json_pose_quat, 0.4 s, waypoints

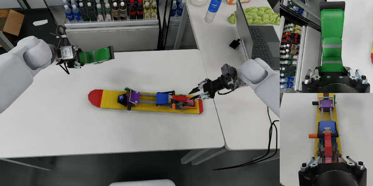R 565 -217 98, 4 61 -79, 100 -9 -2, 30. L 720 285 210, 56 -21 -80, -83 -11 -55, 54. Camera 168 37 896, 47 -1 -88, -3 -100 0
{"right": {"position": [0.565, -0.217, 0.098], "rotation": [0.225, -0.700, -0.636, -0.235], "gripper": 0.030}, "left": {"position": [0.720, 0.285, 0.210], "rotation": [0.123, -0.685, 0.657, -0.289], "gripper": 0.054}}

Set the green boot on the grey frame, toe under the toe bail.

{"right": {"rotation": [0.225, -0.699, -0.637, -0.235], "gripper": 0.029}, "left": {"position": [0.703, 0.238, 0.223], "rotation": [0.128, -0.514, 0.798, -0.287], "gripper": 0.039}}
